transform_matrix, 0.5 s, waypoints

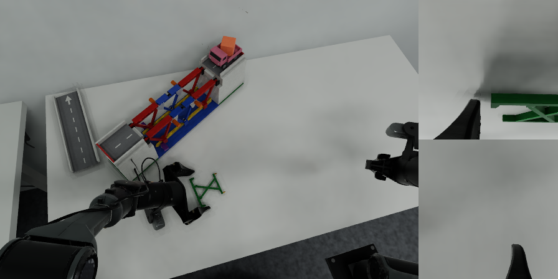R 206 -395 126, 37 -17 -91, -42 -91 0, 44. L 293 36 15, 10 -68 -73, 99 15 -1, 99. Camera 98 54 740, 41 -11 -90, -26 -97 0
right matrix: 0.831 -0.419 0.367 0.206 -0.381 -0.908 -0.173 -0.395 0.406 0.004 -0.914 0.126; gripper: 0.044
left matrix: -0.115 0.989 0.098 0.293 0.719 0.151 -0.679 0.036 -0.685 -0.008 -0.728 0.015; gripper: 0.099

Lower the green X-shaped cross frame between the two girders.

right matrix: 0.831 -0.418 0.367 0.206 -0.381 -0.908 -0.173 -0.395 0.406 0.004 -0.914 0.126
left matrix: -0.117 0.988 0.099 0.293 0.718 0.153 -0.679 0.036 -0.686 -0.008 -0.727 0.015; gripper: 0.073
